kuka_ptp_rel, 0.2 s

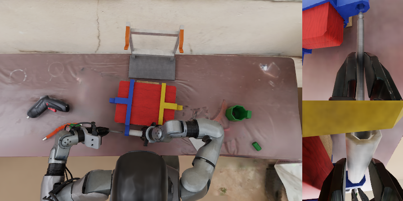R joints -74 -39 61 -34 -89 -69 22, 146 27 80, -2 48 -88, -99 10 7, 24. L joints 23 62 20 -16 -13 -27 -69, 152 181 87, 19 -72 -67, -93 9 -36, 10. Camera 158 2 860, 17 -1 -98, 4 -100 2

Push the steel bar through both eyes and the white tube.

R: PTP_REL {A1 -0.22, A2 1.55, A3 1.45, A4 -1.78, A5 3.24, A6 -0.48, A7 9.14}
R: GRIP(0.0)
L: GRIP(0.0)
